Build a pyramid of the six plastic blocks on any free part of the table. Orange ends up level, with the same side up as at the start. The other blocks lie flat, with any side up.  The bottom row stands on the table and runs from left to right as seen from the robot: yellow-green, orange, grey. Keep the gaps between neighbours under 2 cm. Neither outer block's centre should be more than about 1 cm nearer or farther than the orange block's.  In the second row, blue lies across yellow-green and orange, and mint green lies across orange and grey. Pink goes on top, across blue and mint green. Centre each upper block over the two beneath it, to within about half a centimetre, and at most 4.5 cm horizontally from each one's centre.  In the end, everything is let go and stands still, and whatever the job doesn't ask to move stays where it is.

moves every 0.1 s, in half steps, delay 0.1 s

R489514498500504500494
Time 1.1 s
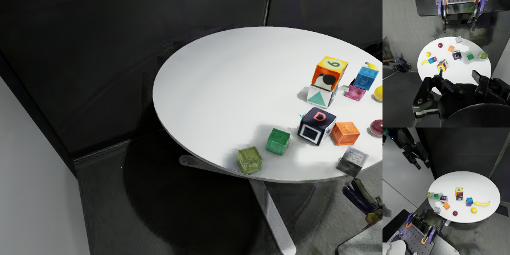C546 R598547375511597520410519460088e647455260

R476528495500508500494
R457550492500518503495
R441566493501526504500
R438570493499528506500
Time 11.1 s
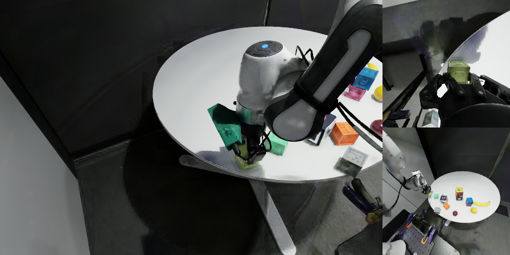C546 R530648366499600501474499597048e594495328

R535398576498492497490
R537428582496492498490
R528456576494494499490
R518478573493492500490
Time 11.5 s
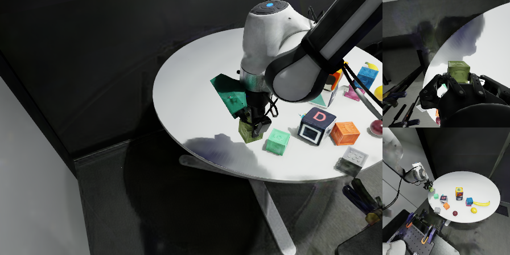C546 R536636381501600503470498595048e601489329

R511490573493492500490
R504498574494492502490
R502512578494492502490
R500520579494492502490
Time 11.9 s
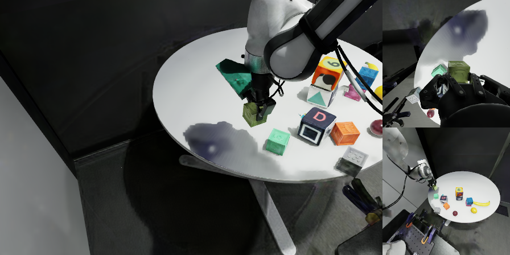C546 R540634394501600503466498594048e604491333

R499526580492492503490
R497538578492494503490
R495548575492494503490
R493554569492494503490
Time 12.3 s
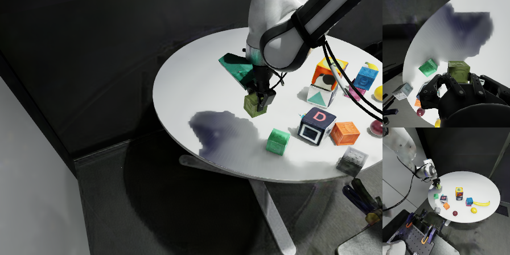C546 R543638406502600503462498592048e605499338

R489564550492496503490
R483566532495496504490
R482560516495498504490
R480550510
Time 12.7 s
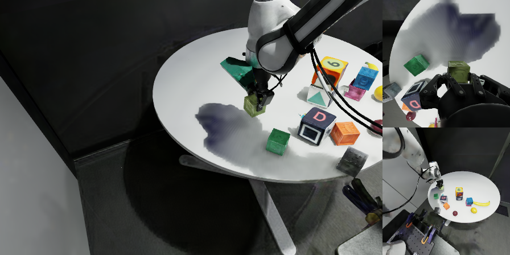C546 R544648413502600501460499592048e605508343

R481540508
R481524508
R483518507
R484516505
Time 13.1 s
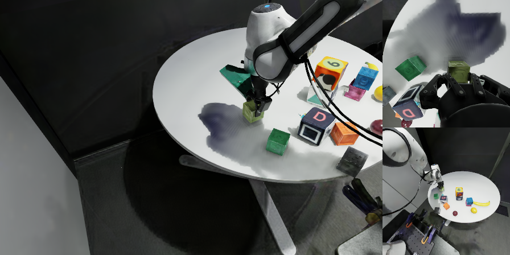C546 R544653414501600501460500592048e604513345

R484516502
R486518501
R486520501
R486518501
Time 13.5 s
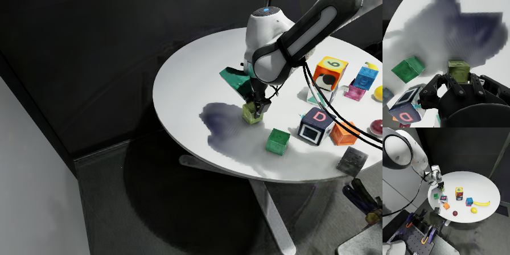C546 R544655414501600500460500592048e604515345

R486512501
R484506502
R484502502
R484502502
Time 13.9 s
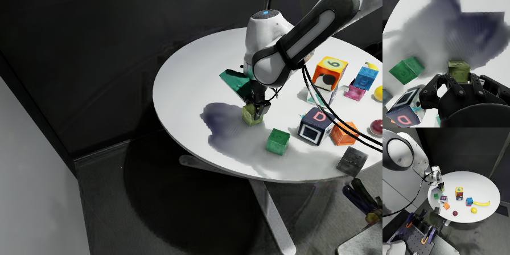C546 R544657414501600500460501592048e603517345

R486502501
R486502501
R490502500
R494502499
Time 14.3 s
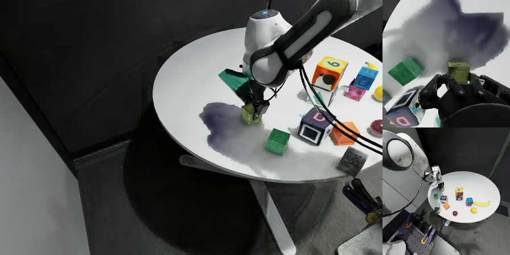C546 R542657414500600500460500591048e603517345

hold
hold
hold
hold
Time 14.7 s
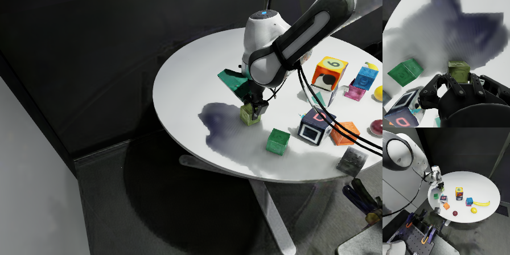C546 R542657414500600500460500591048e602517345

R500502500500500500534
R500502500500500500534
R500502500500500500534
R500500500500500500526
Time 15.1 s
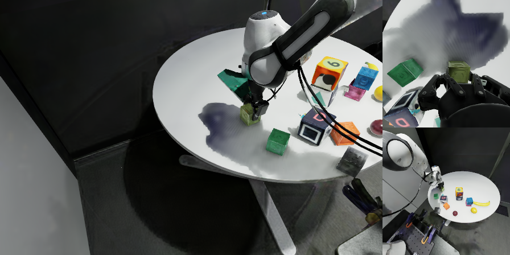C546 R542657414500600500460500591064e602517345

R500496500499500498518
R500494500499500498510
R500494500
R503496498
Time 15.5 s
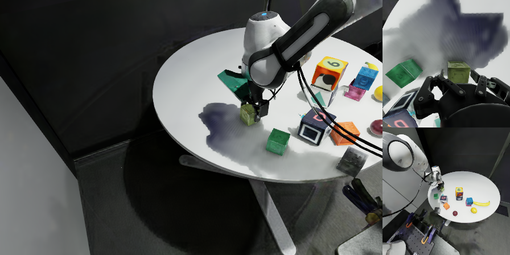C546 R541657414500600501460499591082e602518345

R504496495
R504498495
R502496496
R502496496
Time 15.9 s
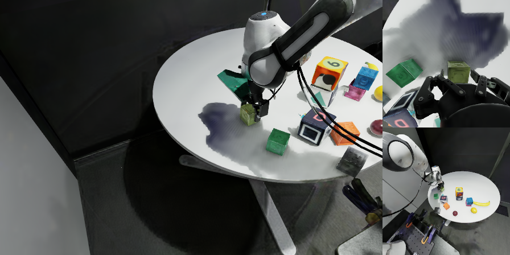C546 R542657414500600500460500591082e602518345

hold
hold
R502478499
R502458499
R513420493500502500500
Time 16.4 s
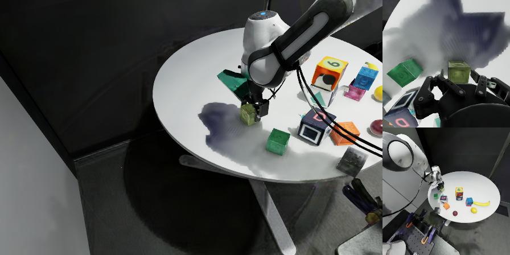C546 R541656414501600500459500591082e602516344

R527386486500506500500
R564376466498512501500
R600376447497516500500
R620402438497518500500
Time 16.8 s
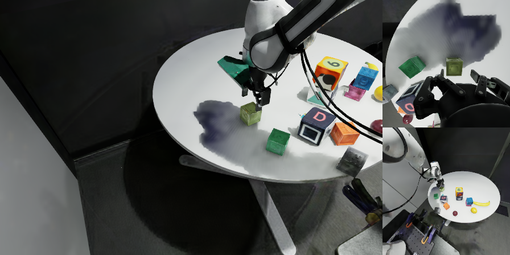C546 R544642415500600500462500593082e605506342

R624426435499520498500
R616444436501520502500
R586464448501516502500
R581470449502516503500
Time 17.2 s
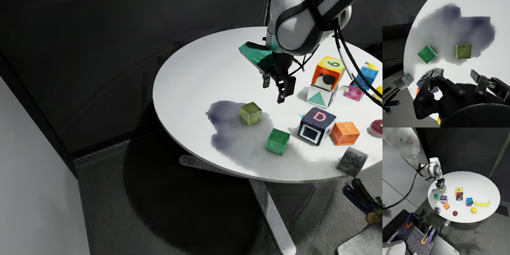C546 R560633408502600498469502595082e612491338

R582472453504518502500
R591472452504520502500
R575474461504518502500
R577476459505518504500
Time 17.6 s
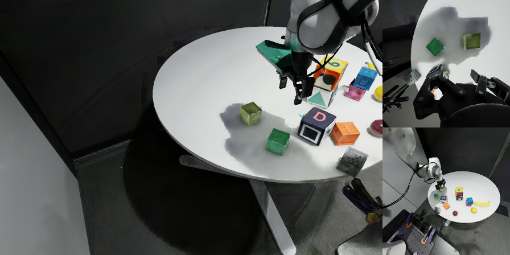C546 R571631403502600498474503597082e617484334

R581478459505518504500
R590480454505520504500
R573482462504518502500
R577484459504518502500
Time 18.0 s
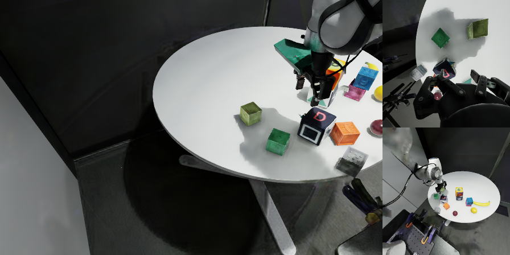C546 R582630399502600498481503598082e621479331

R578486458505518504500
R589490456505518504500
R572490463505516504500
R575496463505514504500
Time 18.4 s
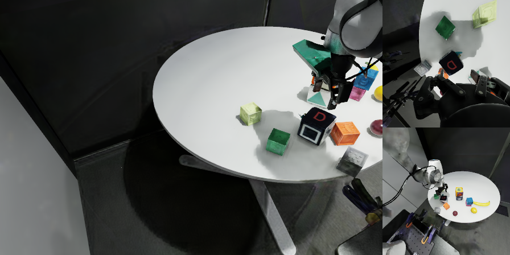C546 R593630394502600497488503599082e624476329

R576502462505514504500
R584508459505514504500
R567506466504510502500
R554518473506506501500
